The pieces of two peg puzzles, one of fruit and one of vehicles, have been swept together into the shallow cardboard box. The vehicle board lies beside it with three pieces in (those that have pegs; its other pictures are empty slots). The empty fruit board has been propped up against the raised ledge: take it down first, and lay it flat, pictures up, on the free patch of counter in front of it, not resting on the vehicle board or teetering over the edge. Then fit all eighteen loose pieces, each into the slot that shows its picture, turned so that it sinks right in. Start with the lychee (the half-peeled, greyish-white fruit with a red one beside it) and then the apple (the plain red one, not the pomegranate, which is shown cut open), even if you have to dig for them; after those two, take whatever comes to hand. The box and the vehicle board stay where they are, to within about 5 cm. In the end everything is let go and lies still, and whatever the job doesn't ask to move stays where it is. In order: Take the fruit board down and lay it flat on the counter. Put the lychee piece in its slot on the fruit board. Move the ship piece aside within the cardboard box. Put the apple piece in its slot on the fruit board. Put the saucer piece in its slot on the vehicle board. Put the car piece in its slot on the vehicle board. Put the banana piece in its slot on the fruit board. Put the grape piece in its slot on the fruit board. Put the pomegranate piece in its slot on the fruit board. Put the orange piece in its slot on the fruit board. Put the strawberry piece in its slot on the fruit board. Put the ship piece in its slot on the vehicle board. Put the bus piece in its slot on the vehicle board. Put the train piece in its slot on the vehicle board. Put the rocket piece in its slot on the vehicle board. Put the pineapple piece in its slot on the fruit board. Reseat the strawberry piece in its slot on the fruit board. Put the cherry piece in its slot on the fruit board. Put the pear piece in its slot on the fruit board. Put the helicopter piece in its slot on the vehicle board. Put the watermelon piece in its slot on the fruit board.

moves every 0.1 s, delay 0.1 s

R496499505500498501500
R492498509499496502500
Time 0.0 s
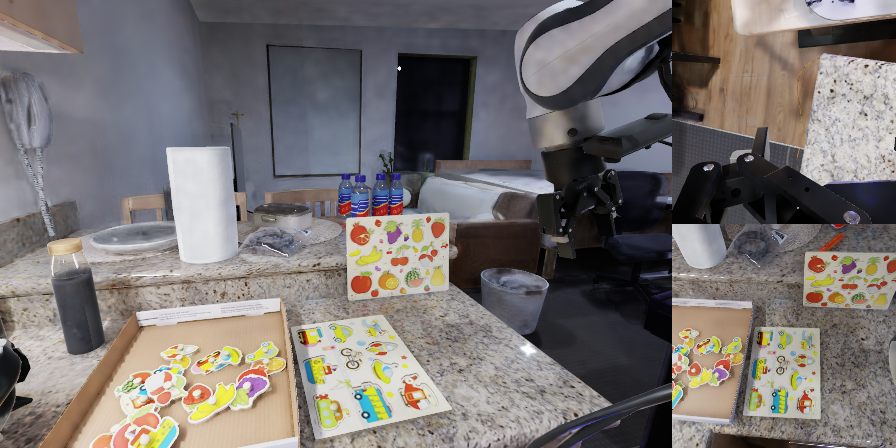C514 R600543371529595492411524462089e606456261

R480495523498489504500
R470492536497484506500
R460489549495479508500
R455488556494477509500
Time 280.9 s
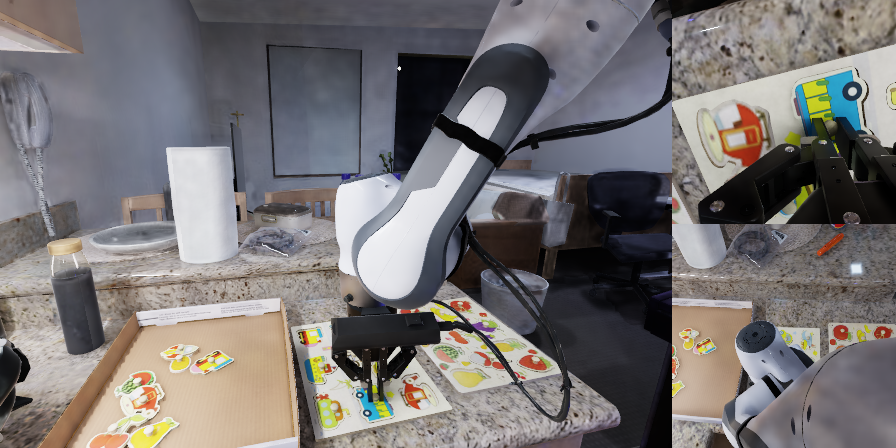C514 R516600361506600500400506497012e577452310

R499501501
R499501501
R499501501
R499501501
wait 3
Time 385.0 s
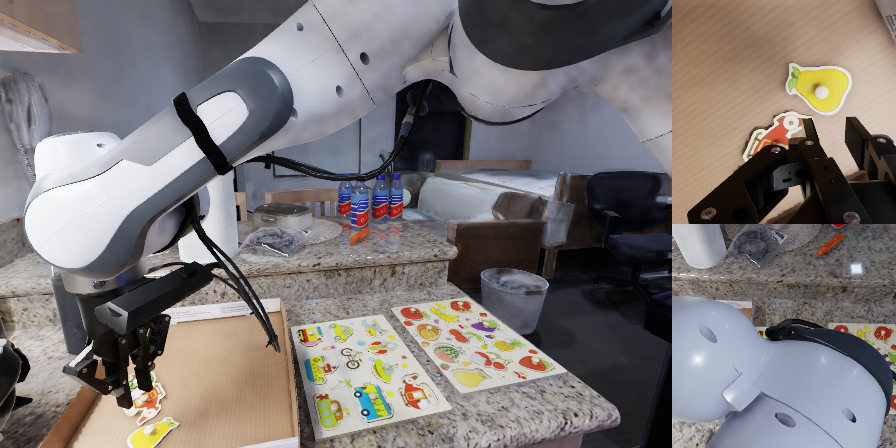C514 R430588347502600501467501406026e539480324

R509534496
R507536497
R504535498
R502525499
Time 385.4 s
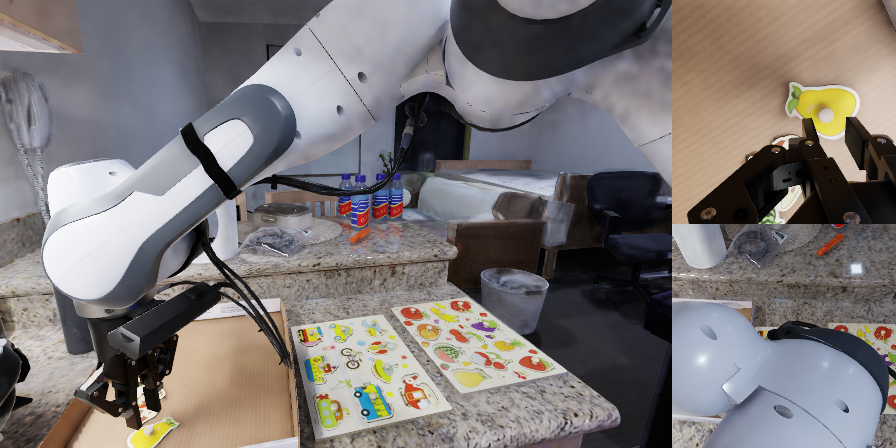C514 R433596346503600499468500405026e538481325

R500517501501501503500
R499508502501502503500
R499503503501502503500
R500502502501502502500
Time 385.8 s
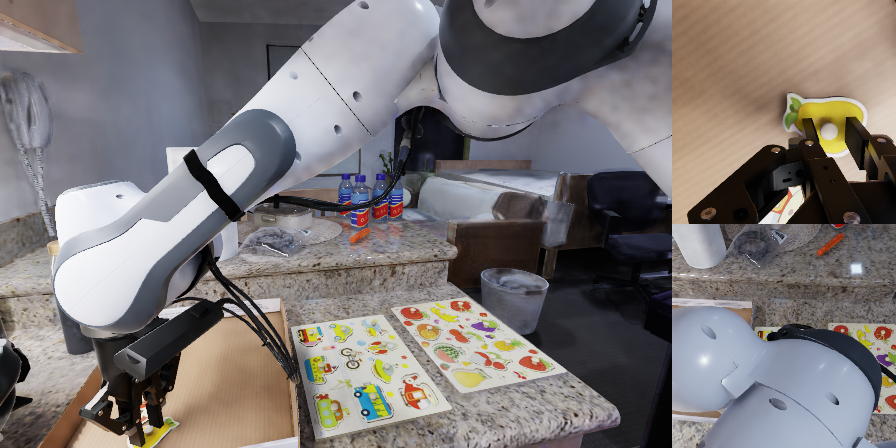C514 R433601345502600499468499405026e537483326

R500502502501502502500
R500502501501502502500
R500502501501502502500
R501502501
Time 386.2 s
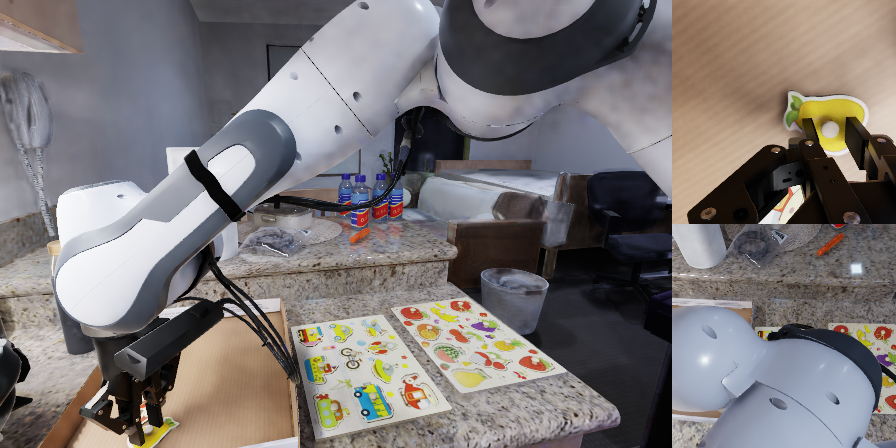C514 R432601345502600499468499405026e537483326

R502502501
R503502500
R503502500
R503502500
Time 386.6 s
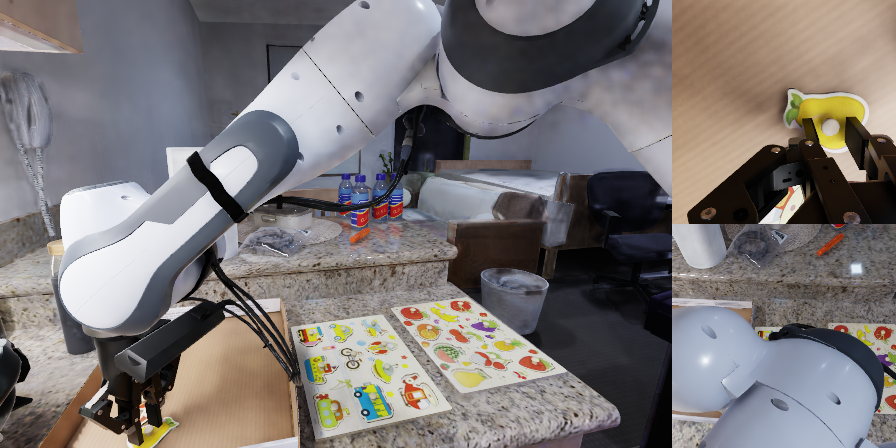C514 R432602346500600499467499406026e537483326

R503502500
R503502500
R503502500
R503502500
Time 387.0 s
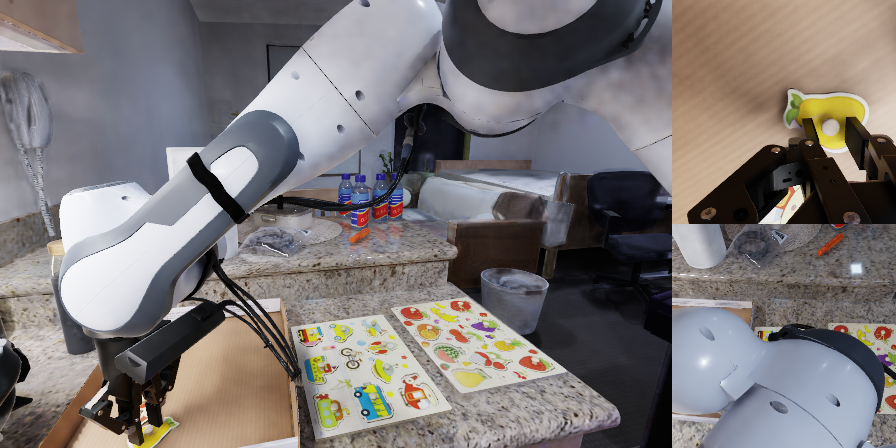C514 R432602346500600500467500406026e537482326

R502502500
R502502499500500499473
R502502499500500499473
R502502498500500499476
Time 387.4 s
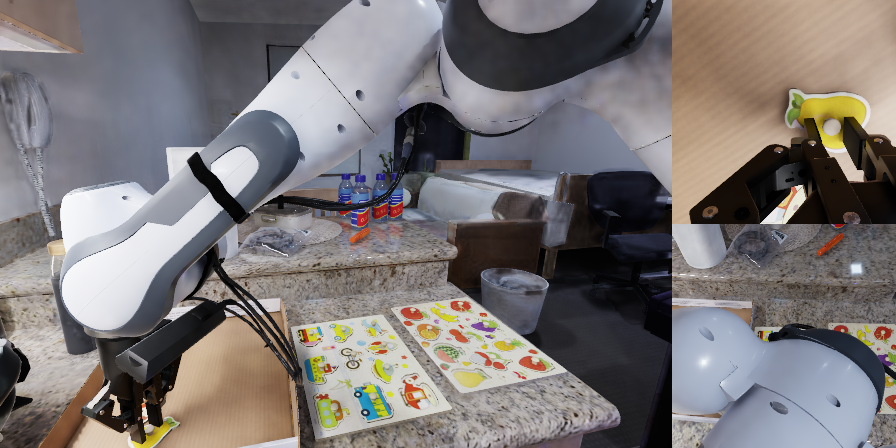C514 R432601346500600500466500406018e537482326

R501502497499500499487
R501502497499500499488
R501502497499500499488
R501502497
R501502497
R501502497
R501502497
R501498497
R500494497
R500483497
R500472497
R500458497
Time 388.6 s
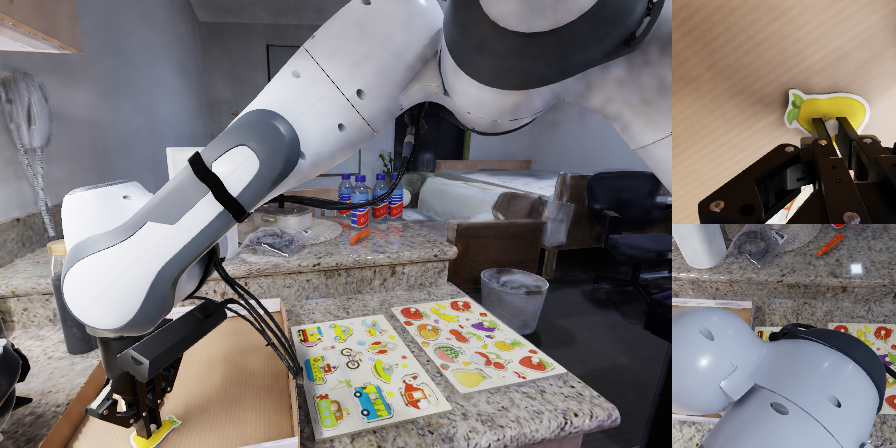C514 R433601346501600500466500406012e538482325

R497446497500499501490
R495447497
R495453497
R496467498
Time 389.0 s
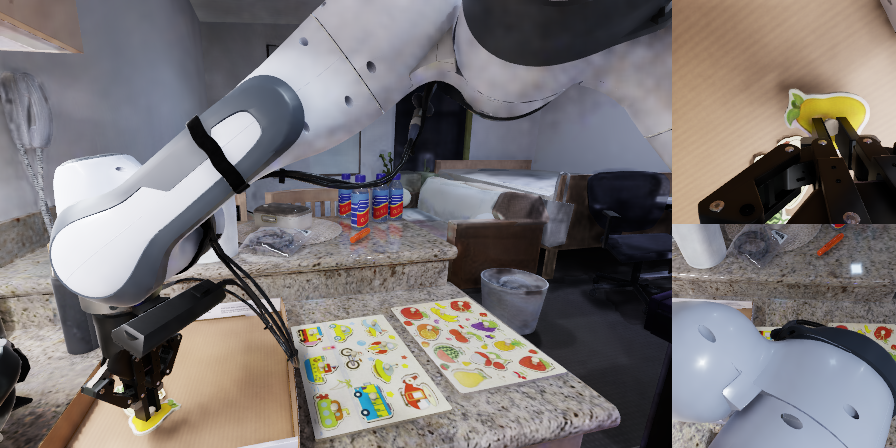C514 R434592346501600501465501406012e540478324

R497478498
R496484498
R496486498498498502490
R496486498498498502490
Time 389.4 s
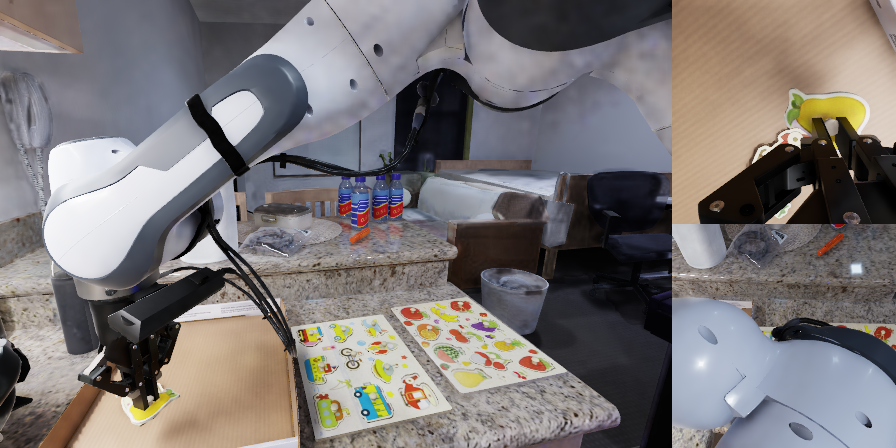C514 R434589346501600501465502406012e541476323

R495485498498498502490
R496486499
R497489500
R498494500
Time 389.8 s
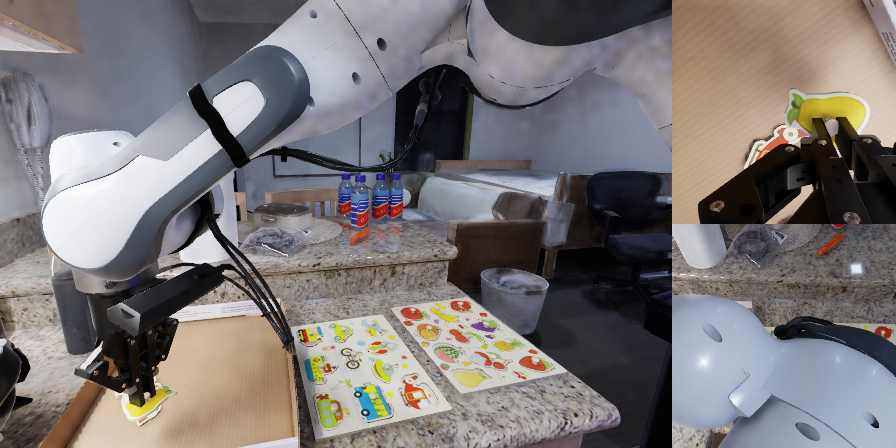C514 R433586346500600500466500406012e542476323

R499498500
hold
R499502500
R499502500
